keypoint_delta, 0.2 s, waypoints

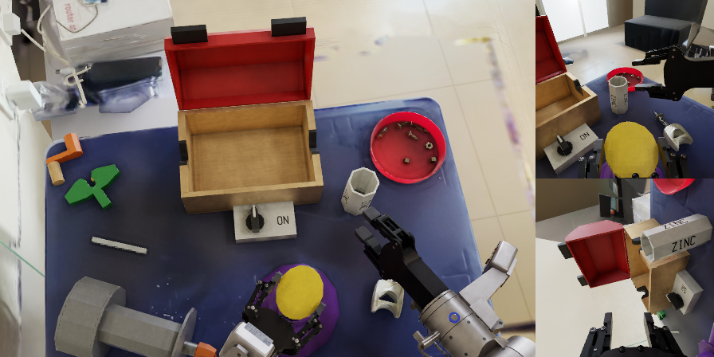R 141 826 248, -56 21 80, -11 94 -33, 37. L 38 836 151, 57 27 78, 81 0 -59, 63. Camera 988, 0 93 36, 100 0 0

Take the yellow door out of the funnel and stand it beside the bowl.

R500501500500496501499505498 L491474517488491513513502491
